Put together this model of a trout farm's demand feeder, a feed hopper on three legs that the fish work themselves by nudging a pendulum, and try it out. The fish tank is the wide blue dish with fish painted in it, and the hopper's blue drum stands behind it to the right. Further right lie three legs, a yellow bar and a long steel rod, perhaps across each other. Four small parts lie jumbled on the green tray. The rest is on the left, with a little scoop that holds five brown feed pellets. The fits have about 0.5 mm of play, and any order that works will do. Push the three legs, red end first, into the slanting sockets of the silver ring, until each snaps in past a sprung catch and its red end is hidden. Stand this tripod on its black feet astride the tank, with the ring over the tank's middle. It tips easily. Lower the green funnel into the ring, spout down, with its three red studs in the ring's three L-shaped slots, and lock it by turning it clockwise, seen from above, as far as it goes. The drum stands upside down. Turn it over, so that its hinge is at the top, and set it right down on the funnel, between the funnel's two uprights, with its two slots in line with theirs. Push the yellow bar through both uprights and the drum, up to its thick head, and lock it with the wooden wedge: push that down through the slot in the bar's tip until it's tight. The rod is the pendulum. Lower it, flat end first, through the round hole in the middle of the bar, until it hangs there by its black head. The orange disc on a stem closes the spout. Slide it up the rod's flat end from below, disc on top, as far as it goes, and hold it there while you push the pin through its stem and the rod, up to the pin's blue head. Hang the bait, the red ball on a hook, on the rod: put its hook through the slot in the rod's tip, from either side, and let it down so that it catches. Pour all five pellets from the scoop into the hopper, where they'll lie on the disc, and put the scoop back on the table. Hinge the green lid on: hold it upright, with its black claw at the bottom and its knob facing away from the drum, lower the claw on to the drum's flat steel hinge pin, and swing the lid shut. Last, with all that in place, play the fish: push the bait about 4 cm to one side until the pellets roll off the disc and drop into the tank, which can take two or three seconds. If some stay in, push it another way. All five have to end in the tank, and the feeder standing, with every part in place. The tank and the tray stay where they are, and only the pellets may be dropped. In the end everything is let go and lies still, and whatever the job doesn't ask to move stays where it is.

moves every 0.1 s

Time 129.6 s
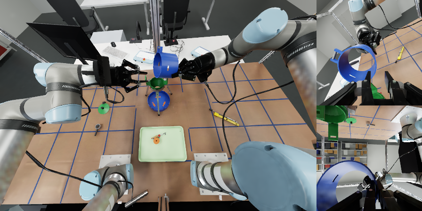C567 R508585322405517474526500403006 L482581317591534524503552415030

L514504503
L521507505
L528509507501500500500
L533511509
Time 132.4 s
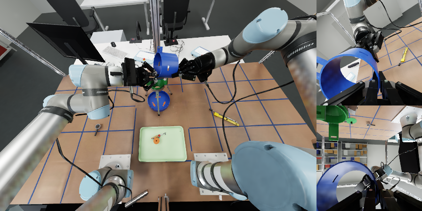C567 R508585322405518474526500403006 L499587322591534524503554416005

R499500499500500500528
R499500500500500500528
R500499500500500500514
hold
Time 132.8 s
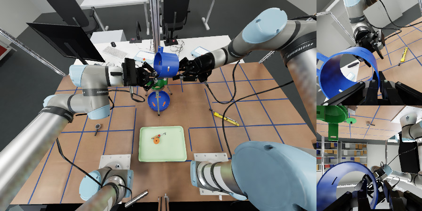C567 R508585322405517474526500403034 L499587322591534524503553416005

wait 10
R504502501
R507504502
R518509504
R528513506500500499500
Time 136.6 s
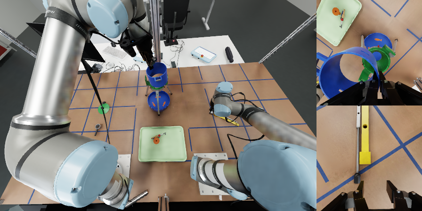C567 R604693314520597488449500414047 L482598348511599498436509577004

R503506497 L499543540505520512495
R501504498 L500544535503512508495
R500503498 L500540528501506504495
R500502499 L500536523500503502495
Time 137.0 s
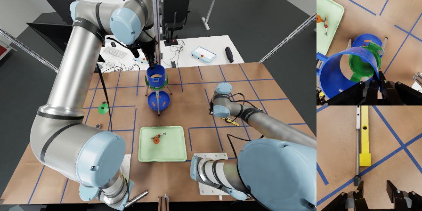C567 R605694314522597488448502415047 L482609358501600501450500587004

L500528516
L500521511
L499514507
L499509505
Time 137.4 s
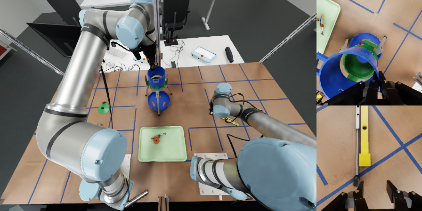C567 R605694313522597488448501415047 L482613361500600501451499587004

L499506503
L499505502
L499504501
L499503501
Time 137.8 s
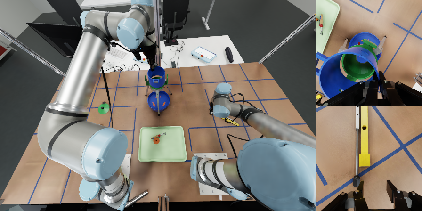C567 R605694313522597488448501415046 L482615362500600501451500587004

hold
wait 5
L500500500
L499502500500498500495
L498504500
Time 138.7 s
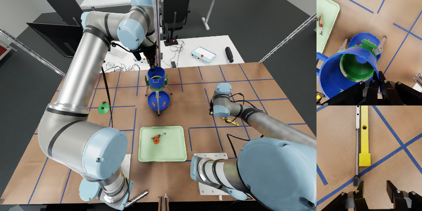C567 R605694314522597488448501414046 L482615362500600500450500587004

L498507500500497500495
L497508500500497500495
L498507499
L498507499
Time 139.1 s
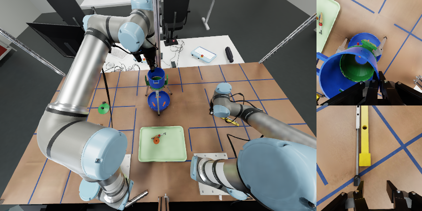C567 R605694314522597488448501414046 L481618362500600500448500586004

L499507499
L499506500
L499504500
L500502500
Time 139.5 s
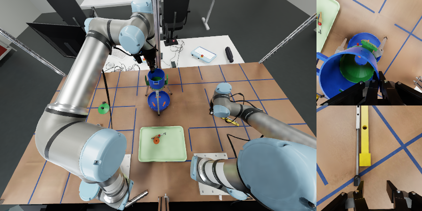C567 R605694314522597488448501414046 L481619362500600500448500585004

hold
hold
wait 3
R500504499
R500507499
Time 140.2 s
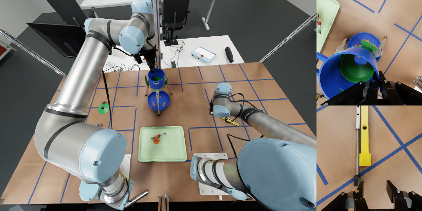C567 R605694314522597488448502414046 L481619362500600500448500585004

R500516499
R500525499
R501530499
R501533499
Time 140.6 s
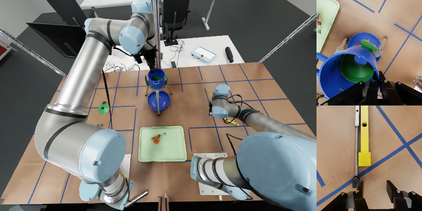C567 R605698314522597488448502414046 L481619362500600500448500585004

R502528501
R503523504
R506516509
R509510513
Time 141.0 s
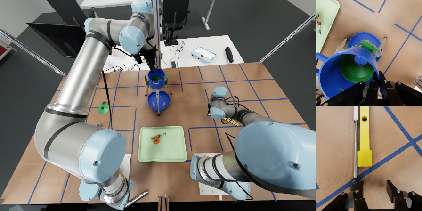C567 R606704314522597488448501415046 L481619362500600500448500585004

R512505515
R514503515
R516502508
R518501501
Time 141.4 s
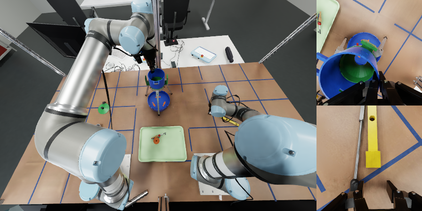C567 R609705318522597488448501415046 L481619362500600500448500585004

R521501493
R523501488
R524501484
R524500484
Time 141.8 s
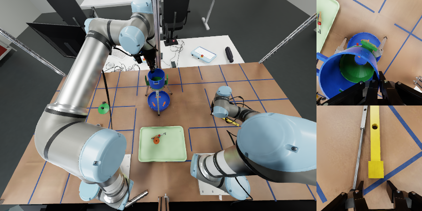C567 R613706316522597488448501415046 L481619362500600500448500585004

R522500485
R520500487
R515500490
R511500493
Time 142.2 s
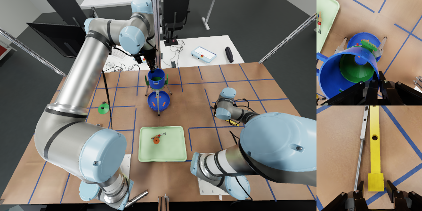C567 R619706312522597488448501415046 L481619362500600500448500585004

R507500495500499500460
R504500497500499500460
R502500498500499500460
hold
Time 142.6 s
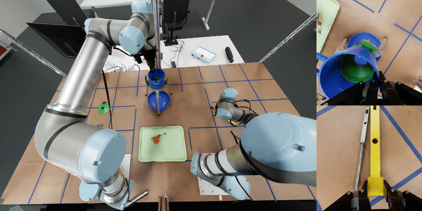C567 R620706312522597488449501414031 L481619362500600500448500585004

R500500499500500500470
R500500500500500500470
R500500500500500500471
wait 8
R500496500
R500492500
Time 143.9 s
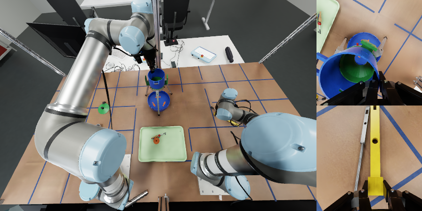C567 R620705311522597488449501414030 L481619362500600500448500585004

R498480503500506501490
R496468507501511501490
R489453516502526502490
R483442524502539503490
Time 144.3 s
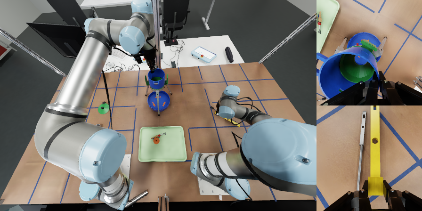C567 R619699313520597487441501420030 L481619362500600500448500585004

R475431532503554503490
R469423538503565503490
R462416541503573502490
R457411542503577501490
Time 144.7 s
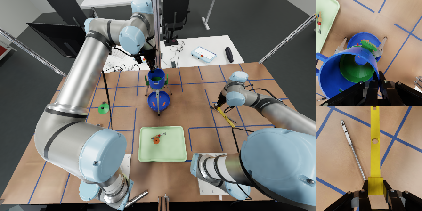C567 R614684320511598482413501451030 L481619362500600500448500585004

R451407543502579500490
R448405543501580500490
R443405542500581501490
R440405542500581501490
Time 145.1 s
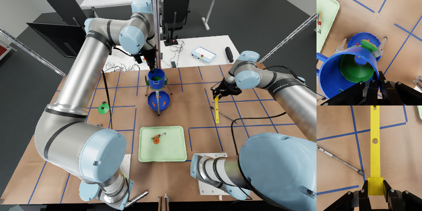C567 R600660332496598482403501523030 L481619362500600500448500585004

R435408542499581502490
R432410542498582502490
R428415541497580504490
R425420541497580505490
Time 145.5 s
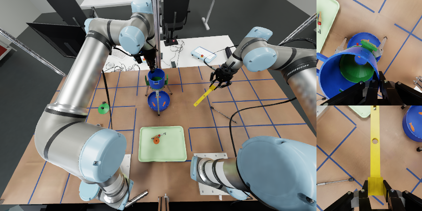C567 R585639342484598488438500578030 L481619362500600500448500585004

R426432536497570506490
R428443532497561506490
R436459523498544505490
R444473515498530504490
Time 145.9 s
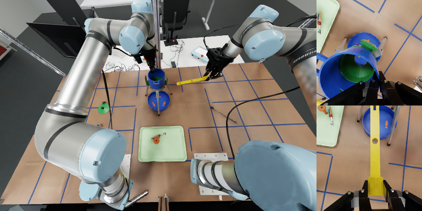C567 R570625349476597496481500598030 L481619362500600500448500585004

R457485509499517502490
R466492505499509501490
R478496503500505501490
R486499502
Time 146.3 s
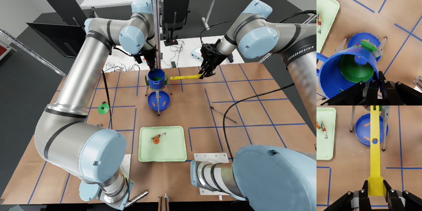C567 R560622351474597498496501600030 L481619362500600500448500585004

R492500502
R496500501
R498500501
R499501500
